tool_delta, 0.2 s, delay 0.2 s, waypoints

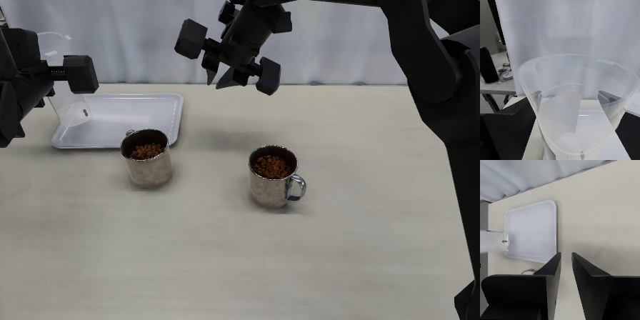R -45 334 539, -44 84 32, 89 46 0, 14. L -346 309 564, -6 15 99, 100 0 6, 69. Camera 465, 1 71 70, 100 -1 0

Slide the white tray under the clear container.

R500500501501499500502 L477588504479500503481
